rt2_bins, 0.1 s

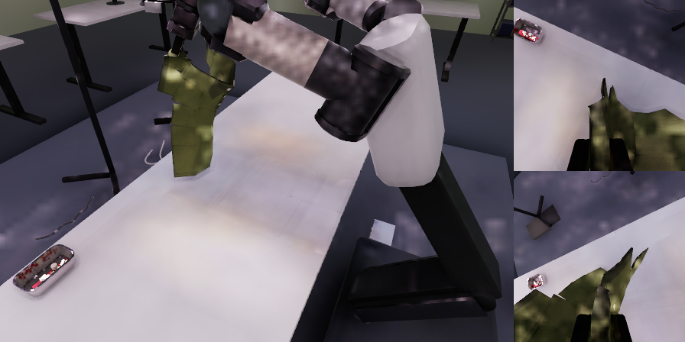R 511 -88 490, 47 27 -84, -31 -84 -44, 12. L 505 111 481, 35 25 -90, 45 -89 -7, 12. Camera -84 792 755, 36 -70 -61, -89 -46 0

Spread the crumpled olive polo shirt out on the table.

0 126 128 124 128 129 133 207 126 127 125 130 130 128 212
